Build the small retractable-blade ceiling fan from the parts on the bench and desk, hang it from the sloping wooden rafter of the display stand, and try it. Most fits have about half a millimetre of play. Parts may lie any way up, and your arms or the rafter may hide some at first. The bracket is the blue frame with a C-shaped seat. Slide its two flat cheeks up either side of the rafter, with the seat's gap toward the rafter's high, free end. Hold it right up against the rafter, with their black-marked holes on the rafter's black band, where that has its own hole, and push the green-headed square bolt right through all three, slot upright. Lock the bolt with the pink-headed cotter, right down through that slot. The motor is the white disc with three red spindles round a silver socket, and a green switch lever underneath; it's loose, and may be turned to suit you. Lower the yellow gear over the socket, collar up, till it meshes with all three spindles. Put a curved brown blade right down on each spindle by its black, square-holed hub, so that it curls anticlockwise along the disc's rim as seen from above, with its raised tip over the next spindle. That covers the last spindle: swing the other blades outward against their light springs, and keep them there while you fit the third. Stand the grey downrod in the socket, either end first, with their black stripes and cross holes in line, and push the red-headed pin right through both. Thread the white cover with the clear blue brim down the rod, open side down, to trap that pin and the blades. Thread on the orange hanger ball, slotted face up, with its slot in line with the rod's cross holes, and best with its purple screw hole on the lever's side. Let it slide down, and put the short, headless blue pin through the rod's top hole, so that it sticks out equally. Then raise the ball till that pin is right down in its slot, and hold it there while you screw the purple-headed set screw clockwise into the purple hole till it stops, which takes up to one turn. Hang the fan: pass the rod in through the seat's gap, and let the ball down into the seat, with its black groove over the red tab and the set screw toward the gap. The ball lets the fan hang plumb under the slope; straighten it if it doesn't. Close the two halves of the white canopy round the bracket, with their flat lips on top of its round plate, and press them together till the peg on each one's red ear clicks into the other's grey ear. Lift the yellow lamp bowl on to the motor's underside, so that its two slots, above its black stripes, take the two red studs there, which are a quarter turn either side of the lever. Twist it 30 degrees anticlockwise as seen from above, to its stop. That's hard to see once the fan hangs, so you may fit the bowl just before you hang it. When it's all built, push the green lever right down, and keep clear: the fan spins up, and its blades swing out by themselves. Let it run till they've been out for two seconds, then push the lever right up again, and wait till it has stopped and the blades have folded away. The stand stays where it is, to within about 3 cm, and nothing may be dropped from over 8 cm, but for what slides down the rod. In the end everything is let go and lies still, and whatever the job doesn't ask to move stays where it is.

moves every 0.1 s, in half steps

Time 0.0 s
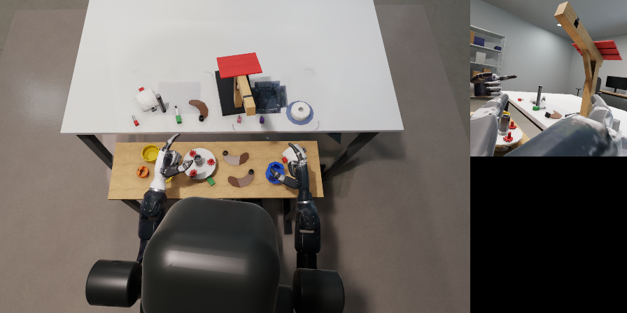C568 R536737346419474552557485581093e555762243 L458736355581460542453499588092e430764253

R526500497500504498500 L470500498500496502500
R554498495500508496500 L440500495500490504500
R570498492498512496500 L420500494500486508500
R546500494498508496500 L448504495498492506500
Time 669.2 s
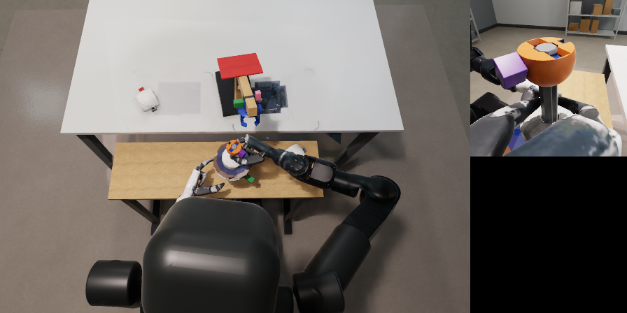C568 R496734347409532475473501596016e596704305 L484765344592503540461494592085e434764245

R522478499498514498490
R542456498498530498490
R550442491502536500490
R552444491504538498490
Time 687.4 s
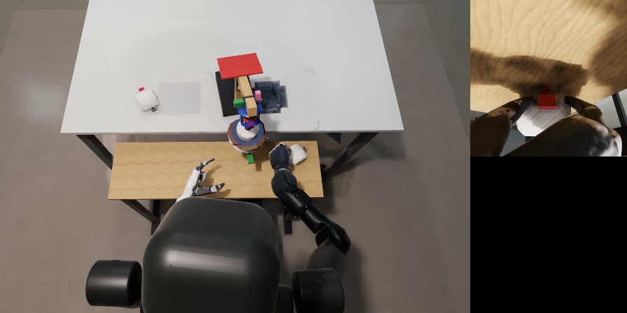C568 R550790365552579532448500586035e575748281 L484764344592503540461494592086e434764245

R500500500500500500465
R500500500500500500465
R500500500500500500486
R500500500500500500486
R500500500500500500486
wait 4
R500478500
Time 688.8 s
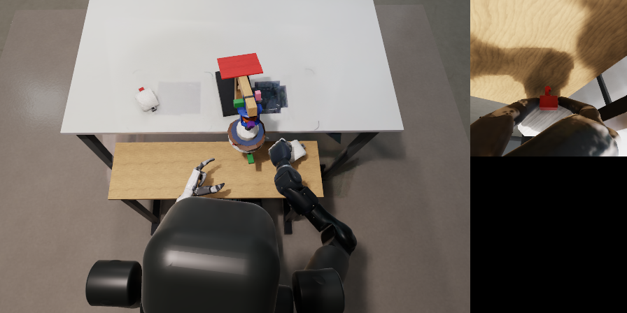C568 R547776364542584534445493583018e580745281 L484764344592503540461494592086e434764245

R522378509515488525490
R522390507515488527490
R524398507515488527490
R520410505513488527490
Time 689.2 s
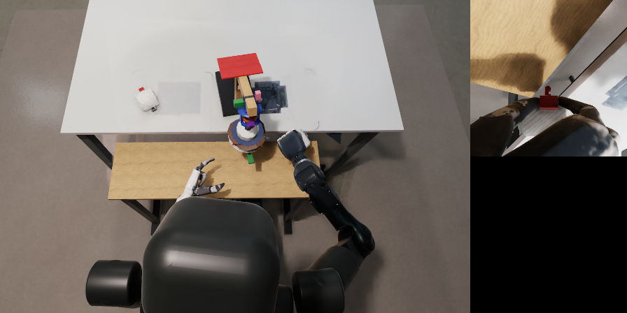C568 R548756365519588545442473577018e591738280 L484764344592503540461494592086e434764245

R520416503514488529490
R518422503514488529490
R518428501513490527490
R514436499512490529490
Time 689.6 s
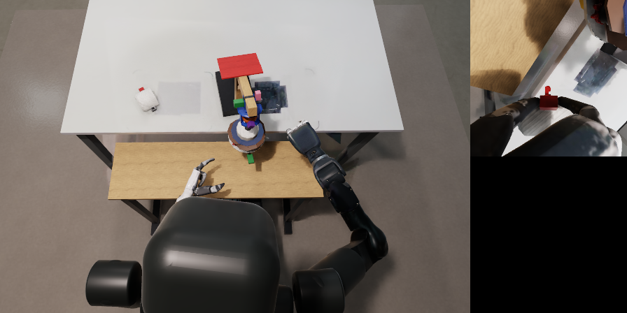C568 R549740366494584554444453568018e597734277 L484764344592503540461494592086e434764245

R510438499512488529490
R510444499510488530490
R508444502510488530490
R504448502512488531490
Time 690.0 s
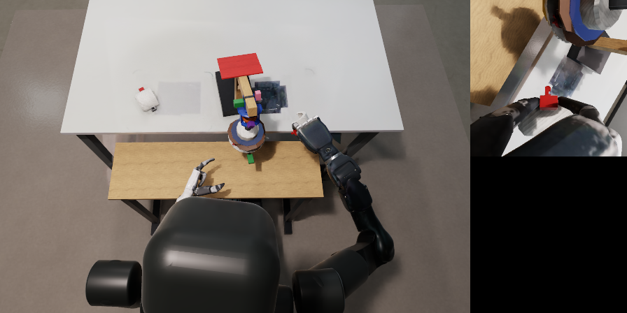C568 R549728366470576558450435558018e600732275 L484764344592503540461494592086e434764245

R500450500512488531490e518482495
R494454498510488532490e518480497
R494454500510490530490
R488452501510488530490
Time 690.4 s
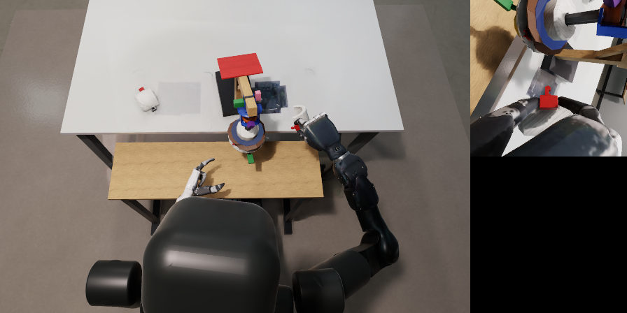C568 R547719365449562560462422549018e602730274 L484764344592503540461494592086e434764245

R482450499512486531490e501494510
R470452500512486533490e497498514
R464458498512486531490
R452458495512486533490
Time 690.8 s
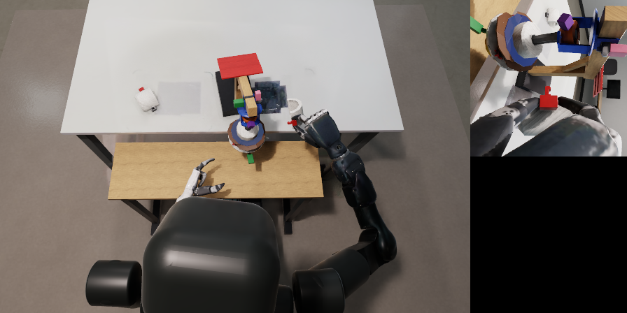C568 R542710365432544558477411539018e600731276 L484764344592503540461494592086e434764245

R435460491512486535490
R431470490510488530490e469518524
R435480489507490522490e479508521
R448486493505492512490
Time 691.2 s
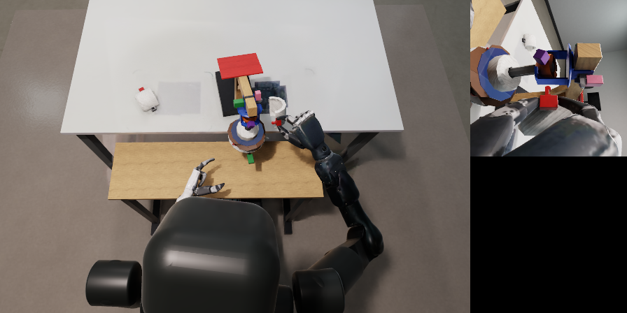C568 R530706362421528555490406533018e594735279 L484764344592503540461494592086e434764245

R462484496505496512490
R468488498505496510490
R474492497502496506490e497496512
R480494499e505488512
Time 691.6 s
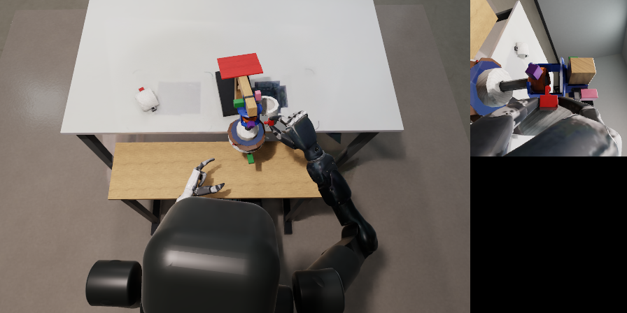C568 R524704362418522553495405532019e591737281 L484764344592503540461494592086e434764245

R486494499
R488490501
R486492499502500502490
R482496499
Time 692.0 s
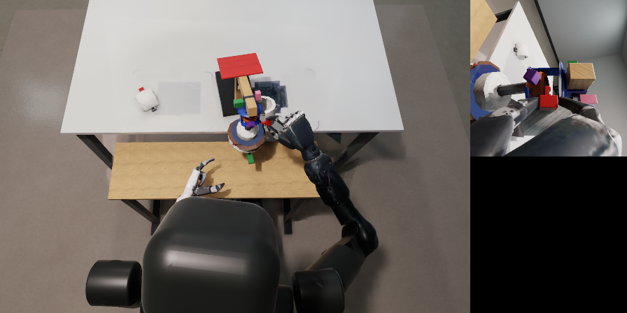C568 R522704361418522554495405531019e592736282 L484764344592503540461494592086e434764245

R484496499e505490510
R490496499e506488508
R496494500
R502494504
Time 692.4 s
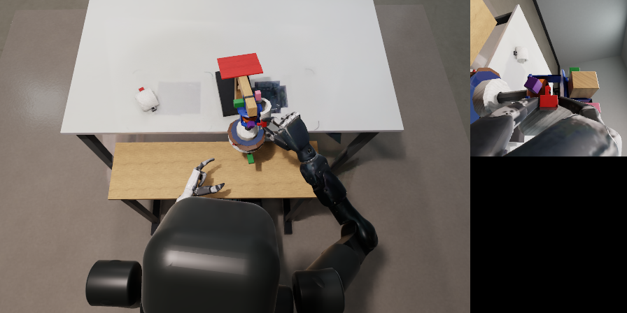C568 R520704361418522553495405531019e591736283 L484764344592503540461494592086e434764245

R502494504
R502494504
R502494504
R502496502
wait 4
R500502498502504498490
